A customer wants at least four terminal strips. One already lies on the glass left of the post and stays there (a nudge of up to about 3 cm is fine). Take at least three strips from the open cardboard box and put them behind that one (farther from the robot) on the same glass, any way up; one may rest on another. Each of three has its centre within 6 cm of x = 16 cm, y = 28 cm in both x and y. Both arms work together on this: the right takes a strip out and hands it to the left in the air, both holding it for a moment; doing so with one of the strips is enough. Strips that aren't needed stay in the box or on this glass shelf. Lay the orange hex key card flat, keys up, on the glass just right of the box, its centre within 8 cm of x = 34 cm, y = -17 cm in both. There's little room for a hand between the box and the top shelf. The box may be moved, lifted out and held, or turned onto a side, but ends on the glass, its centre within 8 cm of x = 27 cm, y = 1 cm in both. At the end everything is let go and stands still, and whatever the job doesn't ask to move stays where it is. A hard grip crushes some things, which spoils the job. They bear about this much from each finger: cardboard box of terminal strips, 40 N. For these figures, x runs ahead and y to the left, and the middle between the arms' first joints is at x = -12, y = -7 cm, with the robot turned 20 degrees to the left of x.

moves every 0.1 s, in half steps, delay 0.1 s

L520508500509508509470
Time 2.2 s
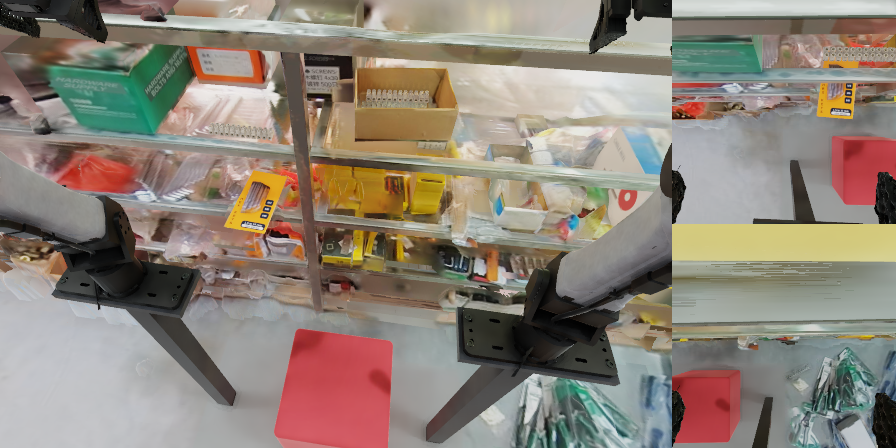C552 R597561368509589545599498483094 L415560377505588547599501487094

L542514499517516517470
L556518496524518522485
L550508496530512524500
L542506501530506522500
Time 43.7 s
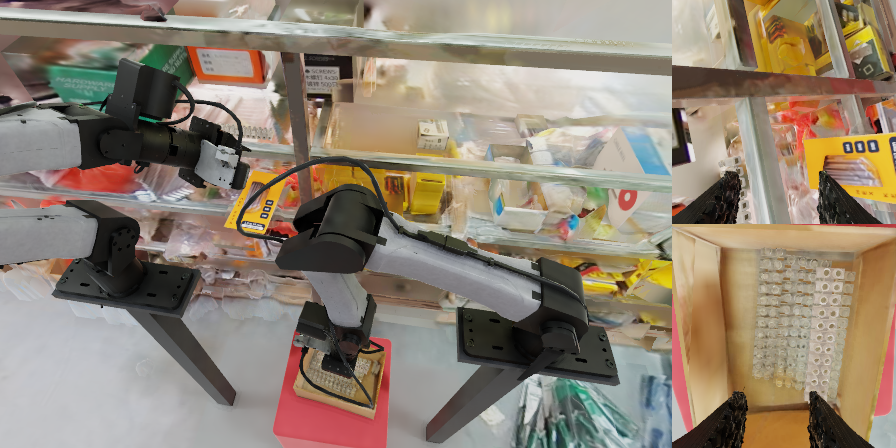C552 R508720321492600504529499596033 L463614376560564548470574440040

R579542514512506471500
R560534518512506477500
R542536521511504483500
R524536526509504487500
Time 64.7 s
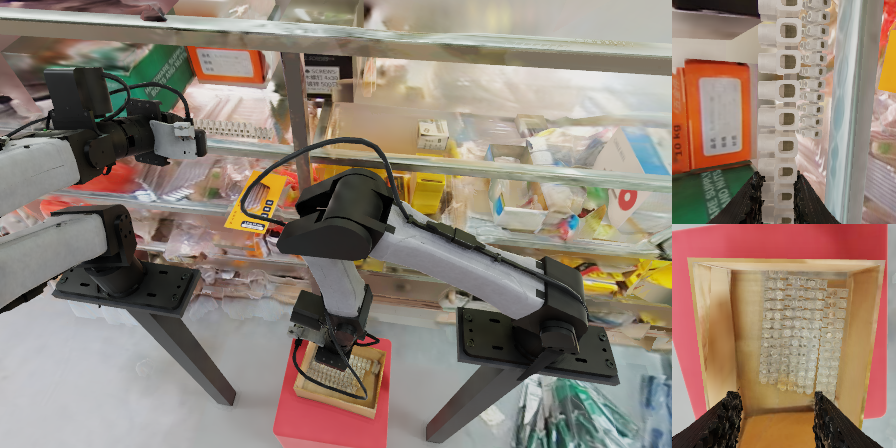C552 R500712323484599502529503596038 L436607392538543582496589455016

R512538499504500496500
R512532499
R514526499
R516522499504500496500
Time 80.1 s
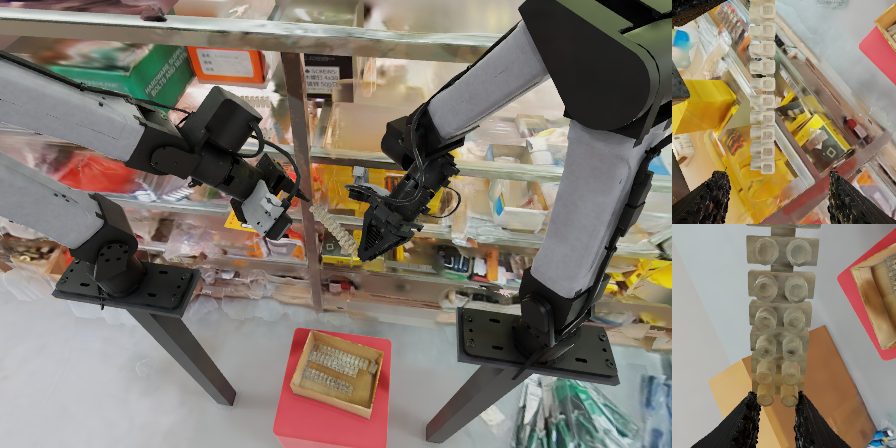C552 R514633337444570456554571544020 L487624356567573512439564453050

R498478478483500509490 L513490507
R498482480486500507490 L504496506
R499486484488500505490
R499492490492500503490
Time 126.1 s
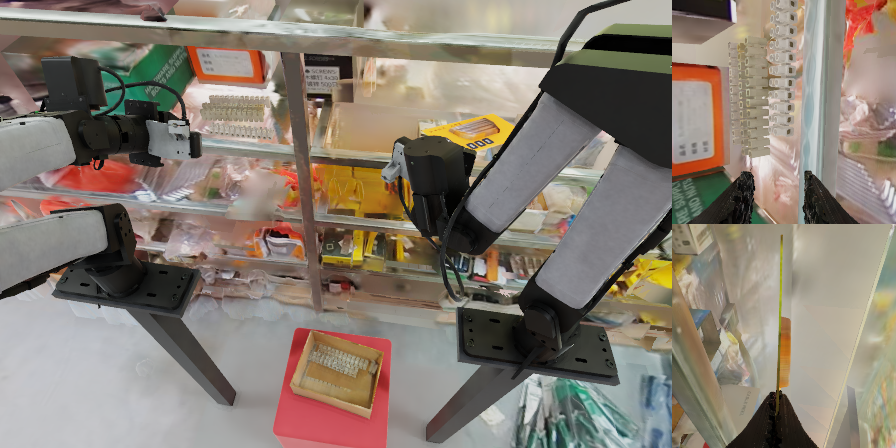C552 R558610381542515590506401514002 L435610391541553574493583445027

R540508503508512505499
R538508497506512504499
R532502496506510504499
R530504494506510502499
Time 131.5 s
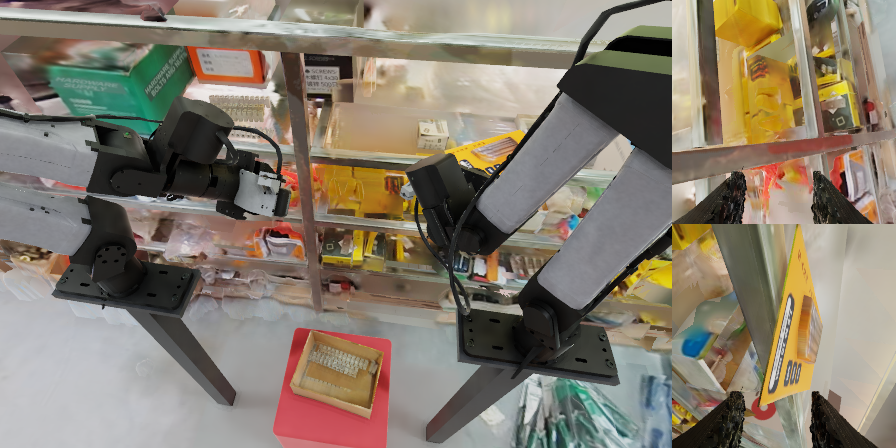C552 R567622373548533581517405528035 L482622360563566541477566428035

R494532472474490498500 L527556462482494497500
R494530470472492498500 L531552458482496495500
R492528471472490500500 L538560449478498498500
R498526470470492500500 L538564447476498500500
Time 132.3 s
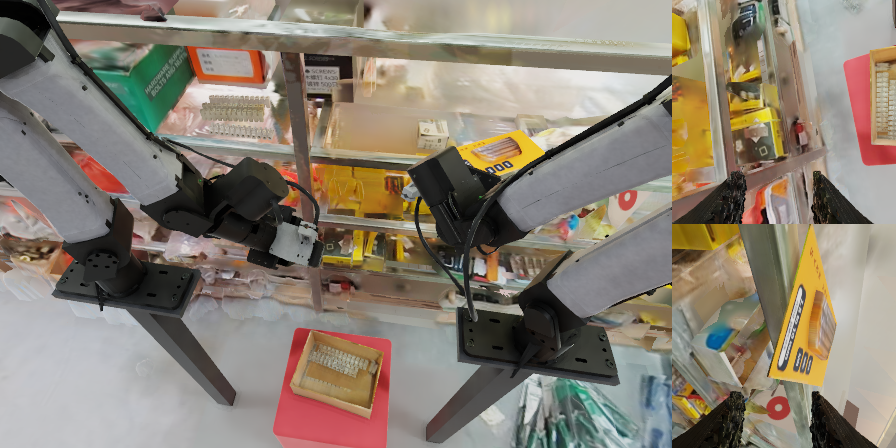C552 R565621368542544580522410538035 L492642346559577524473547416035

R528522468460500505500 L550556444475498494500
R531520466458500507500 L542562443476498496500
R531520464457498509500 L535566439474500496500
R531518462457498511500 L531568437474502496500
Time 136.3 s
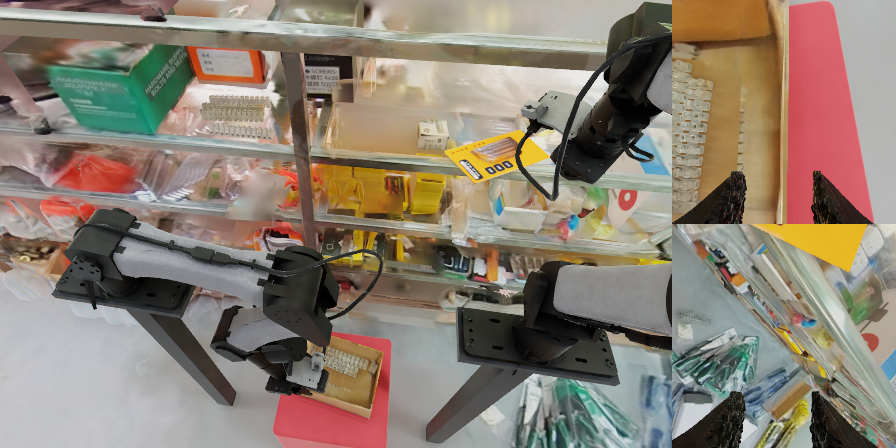C552 R595603359524589539567456559035 L489719310553583485471501404035

L488502501
L494502500
L496502502
L496502502
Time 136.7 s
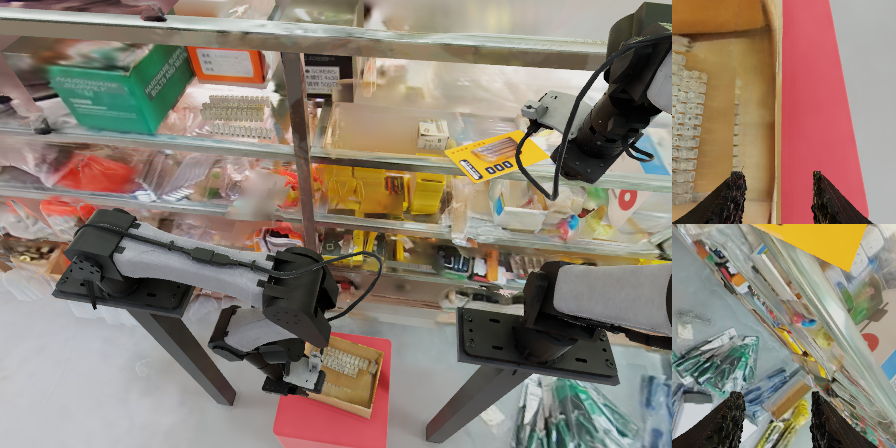C552 R595603359524589539567456559035 L488719310552584485471501404035

L496502502
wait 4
L510528497500498504500
L522552494
L529564492502496504500
L522562494502496506500
L510554499502496506500
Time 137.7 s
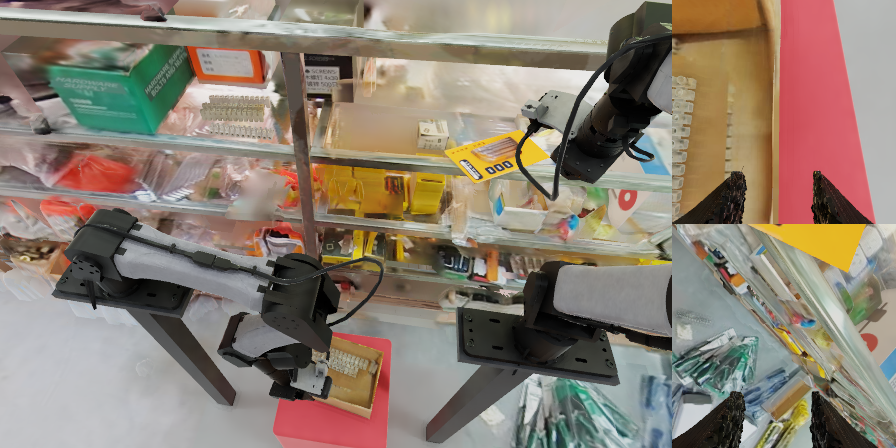C552 R595603359524589539567456559035 L492727308552584484471500404035

L506550504502496504500
L504538506502496504500
L508530505
L516522503502496498500
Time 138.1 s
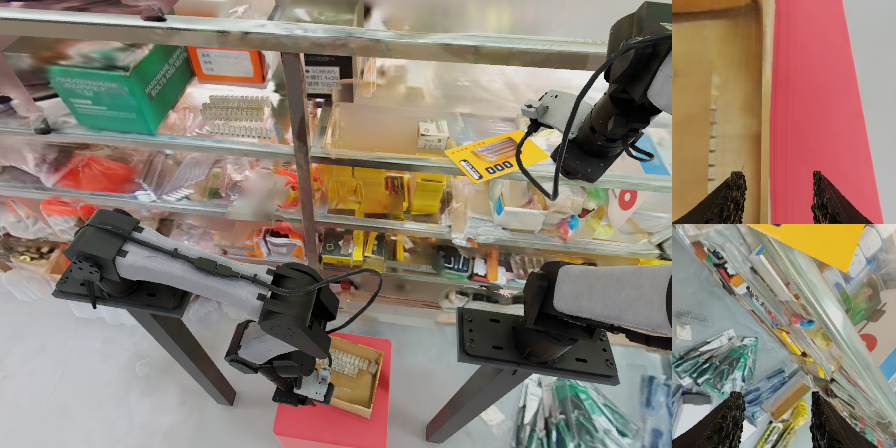C552 R595603359524589539567455559035 L491733308549585484471499404035

L520520502502496496500
L516520505502496496500
L514520505
L516520503
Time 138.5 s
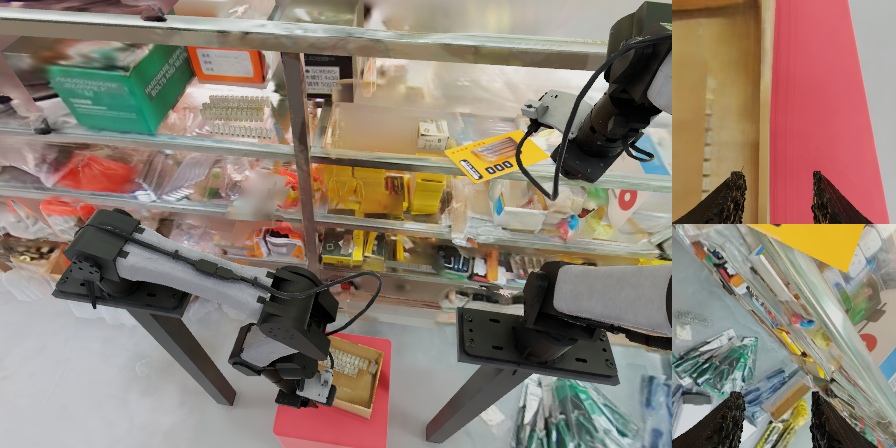C552 R595603359524589539567455559035 L493736307551585484471499404035

L516516503502496496500
L514510505
L510506505
L510504505
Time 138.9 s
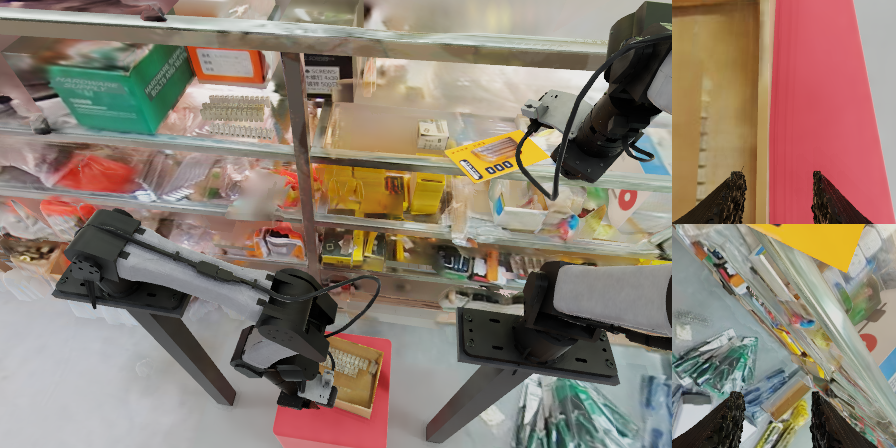C552 R595603359524589539567455559035 L493738307551585484471499404035

L514502505
L514502505
L510502503
L506500504
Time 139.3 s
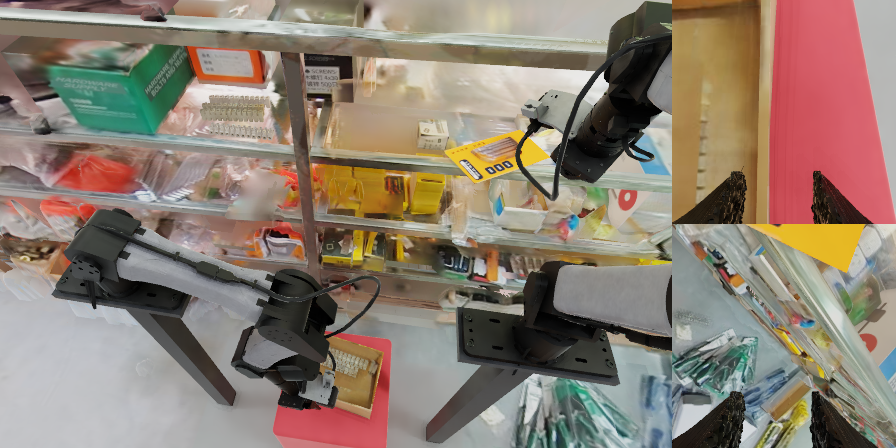C552 R595603359524589539567455559035 L494738307552584484472499404035

L500502504
hold
hold
hold
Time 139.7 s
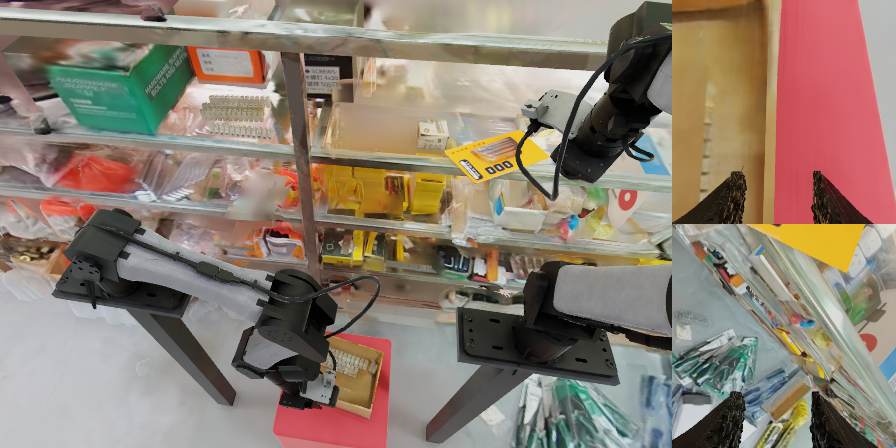C552 R595603359524589539567455559035 L494738308552584485472500404035

hold
hold
L502500500500500500471
L502500500500500500471
L500500500500500500487
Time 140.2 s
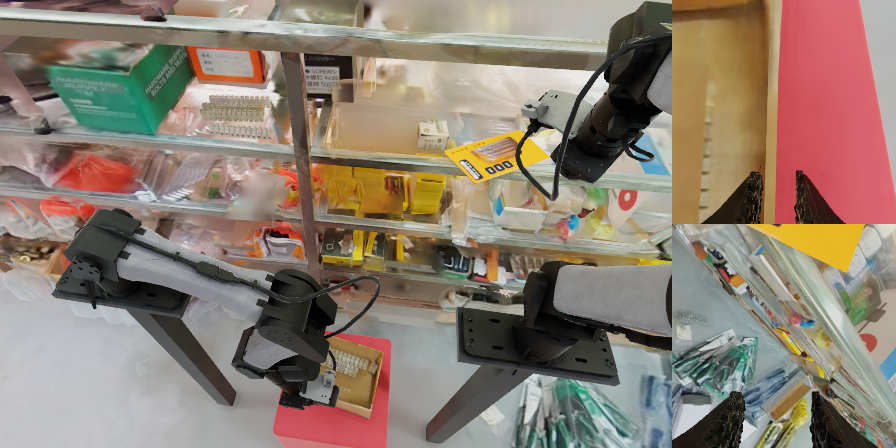C552 R595603359524589539567455559035 L495739308552584486473500404003

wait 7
L500486500
L500474498
L502458498
L514440497
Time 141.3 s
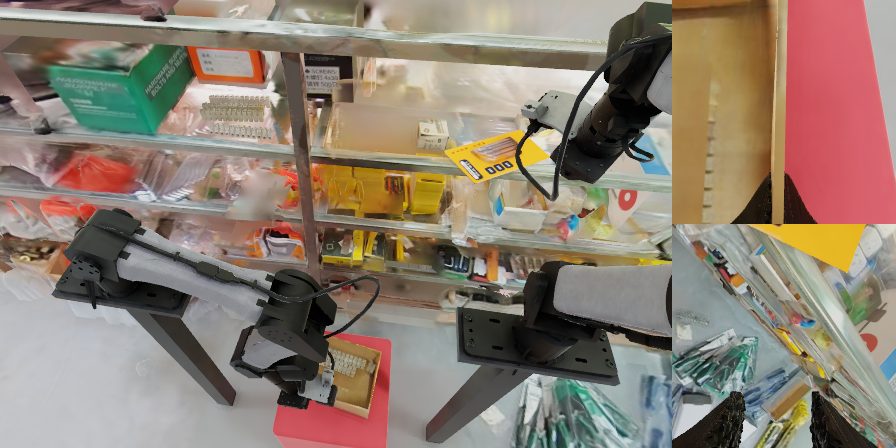C552 R595603359524589539567456559035 L490738309549586486473500404003

L536442493499502492500
L557450488499500486500
L565460487497500482500
L557466488497502484500
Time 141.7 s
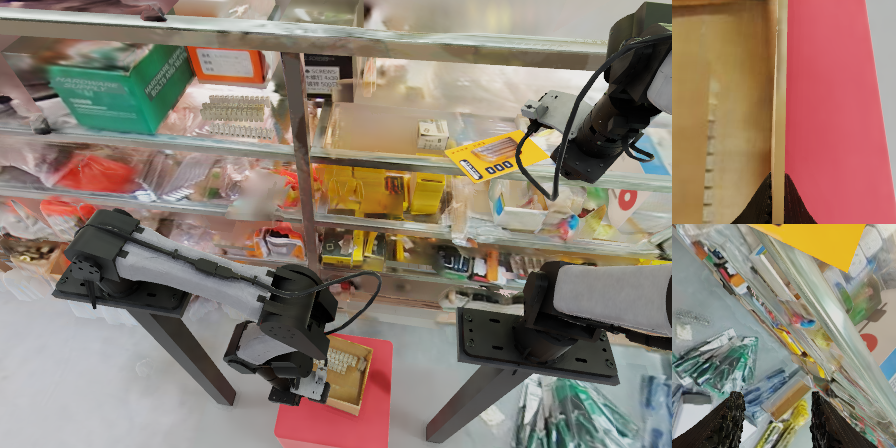C552 R595603359524589539567456559035 L488735309546588487473500404003

L551468488497502486500
L551468490499502486500
L547470490499502486500
L534478493499500490500
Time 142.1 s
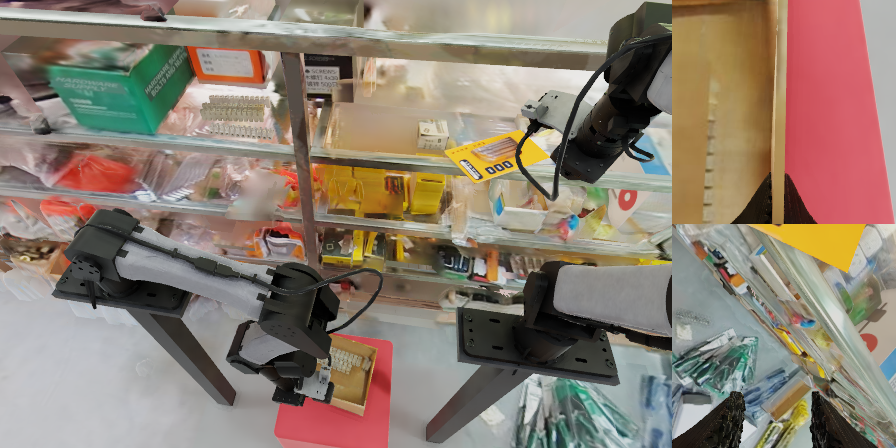C552 R595603359524589539567456559035 L493733308549586486473500404003

L516488497500500494500
L502496500
hold
hold
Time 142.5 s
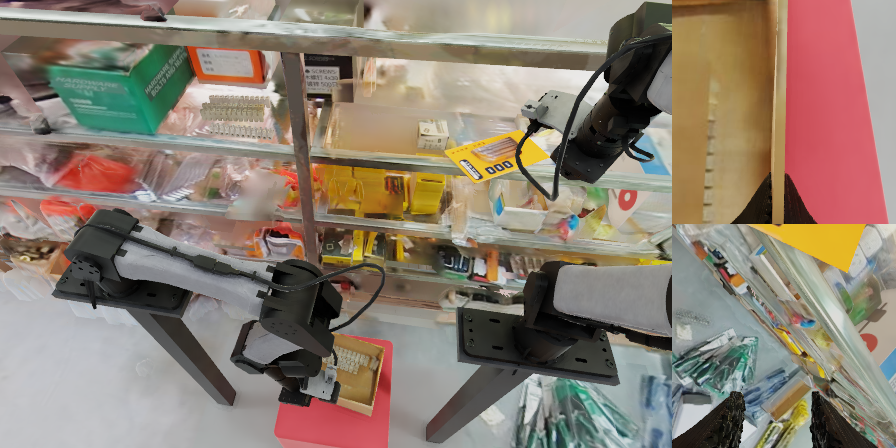C552 R595603359524589539567456559035 L494731308551585486473500404003

hold
hold
hold
hold
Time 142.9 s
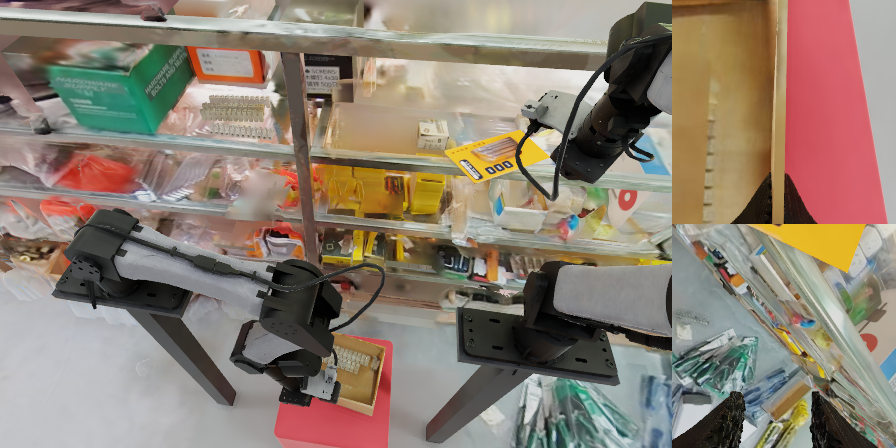C552 R595603359524589539567456559035 L495731308552584486473500404003

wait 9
L502460506
L507418510500502502500
L513382515500504504500
L537364513500504498500
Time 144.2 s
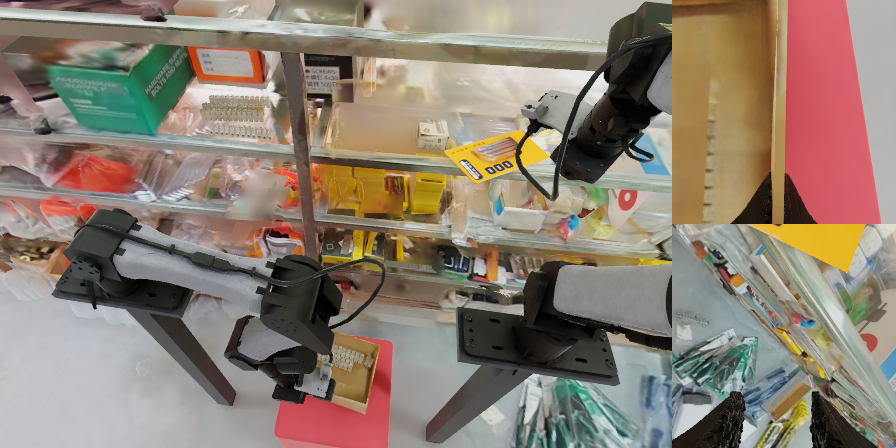C552 R595603359524589539567456559035 L491722309547587486472500404003

L545364517500504498500
L526374520500502504500
L502384522501502514500
L490390525501502518500
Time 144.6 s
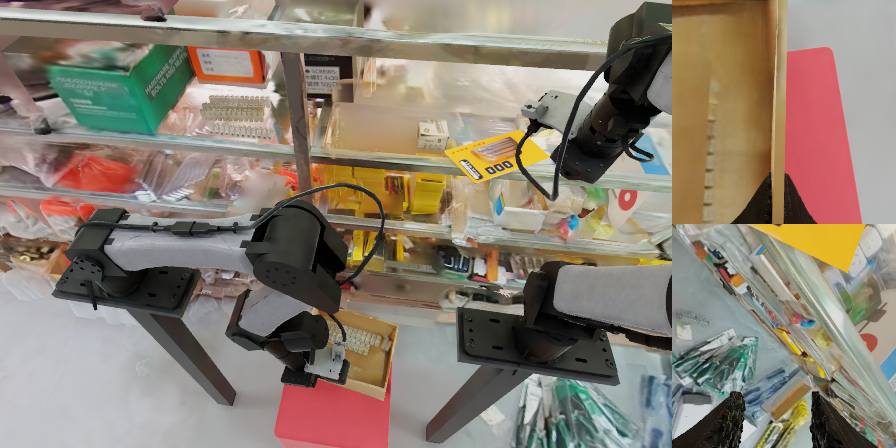C552 R595603359524589539567456559035 L500699310552584486473501404003

L488392525501500518500
L490390527501496518500
L492394525501494518500
L490398527501492518500
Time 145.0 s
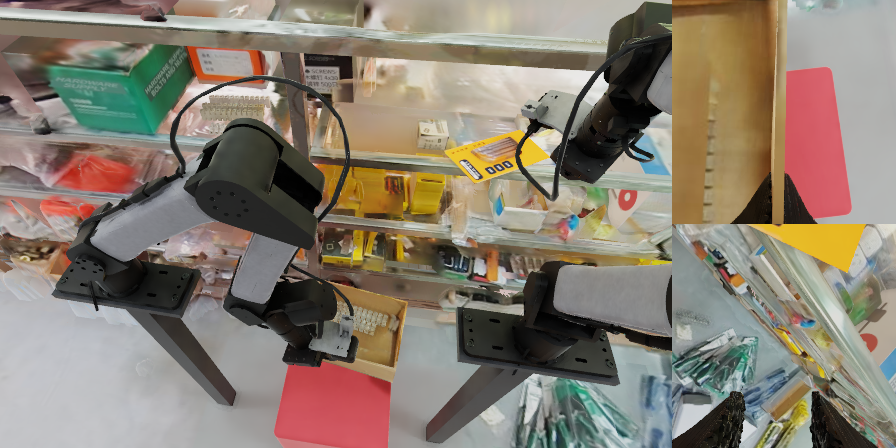C552 R595603359524589539567456559035 L502678313551585487474501403003

L488408529504488520500
L484414531504484520500
L480418534504480522500
L483418537506476522500
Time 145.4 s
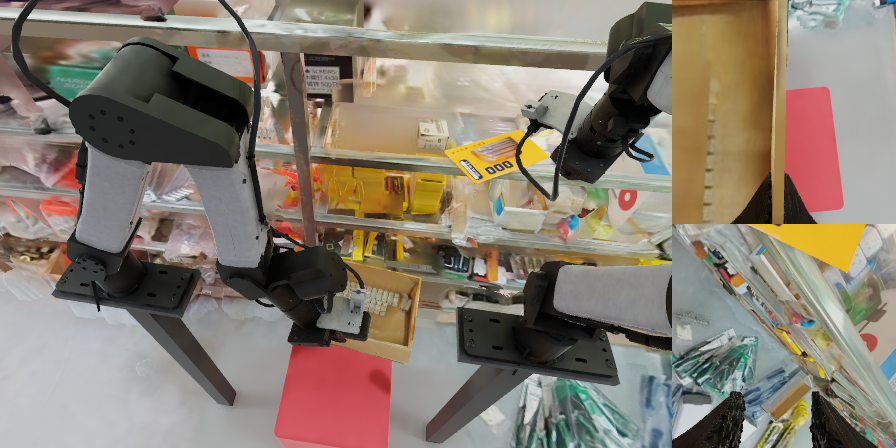C552 R595603359524589539567456559035 L506660314551585489477501403003

L491414543506472520500
L503406544507468515500
L509398545507466514500
L507394546509464513500
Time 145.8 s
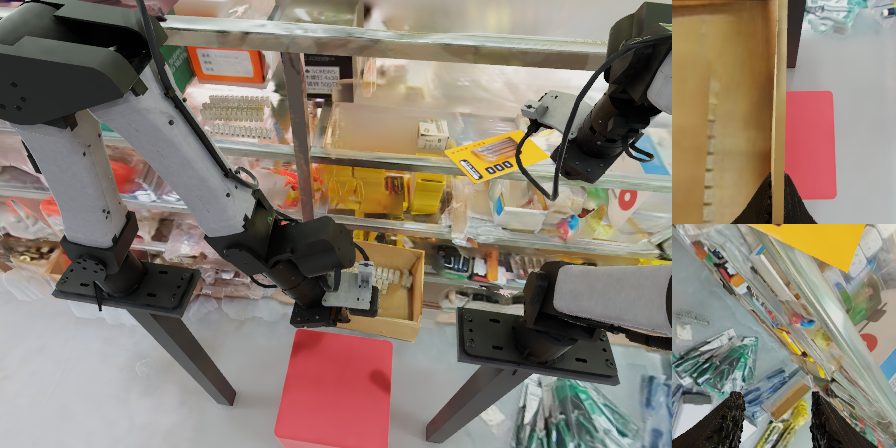C552 R595603359524589539567456559035 L508644317550586495487502401003

L506390548509464513500
L504386548509464513500
L506378548509464513500
L508372548511464511500
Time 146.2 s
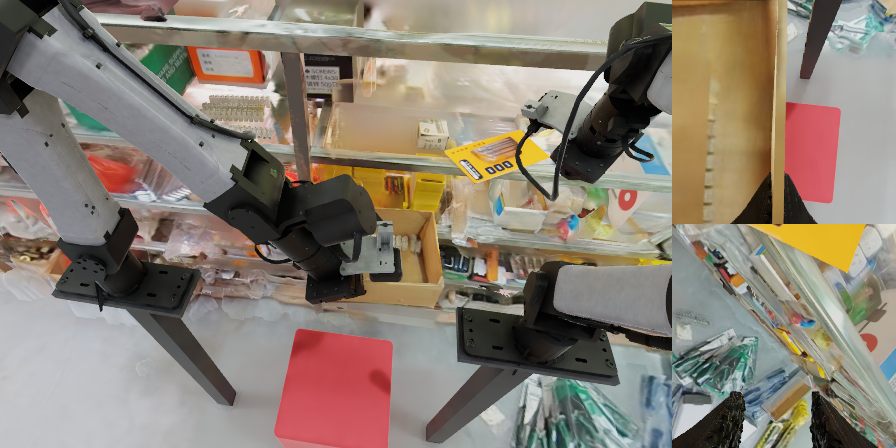C552 R595603359524589539567456559035 L514626321550587503500504400003

L515370559511466507500
L517370571508466503500
L513402589506470500500
L510432604506472498500
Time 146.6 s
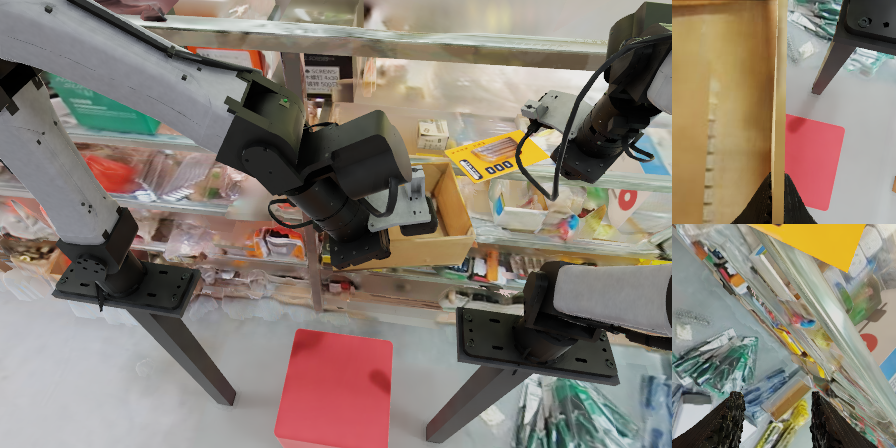C552 R595603359524589539567456559035 L522607327552585510512505401003

L506458608506476498500
L500470576506484500500
L508476574506490498500
L508488580506492500500
